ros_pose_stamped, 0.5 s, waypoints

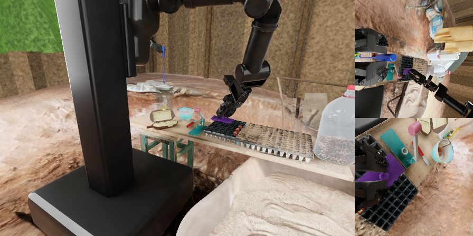R 294 -360 116, 46 45 -76, 71 -71 0, 18. L 384 104 464, 7 -81 -58, -99 -10 2, 17. Camera -701 -649 447, 82 48 -32, 51 -86 0
right_pose: {position: {x: 0.2939, y: -0.3601, z: 0.1157}, orientation: {x: -0.868, y: -0.360, z: -0.317, w: 0.130}}
right_gripper: {position: 0.0180}
left_pose: {position: {x: 0.3837, y: 0.1044, z: 0.4644}, orientation: {x: 0.663, y: -0.590, z: 0.335, w: 0.315}}
left_gripper: {position: 0.0168}

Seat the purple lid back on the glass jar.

right_pose: {position: {x: 0.3322, y: -0.2627, z: 0.1921}, orientation: {x: -0.862, y: -0.373, z: -0.315, w: 0.138}}
right_gripper: {position: 0.0000}
left_pose: {position: {x: 0.3469, y: 0.1705, z: 0.4329}, orientation: {x: 0.605, y: -0.720, z: 0.276, w: 0.197}}
left_gripper: {position: 0.0000}
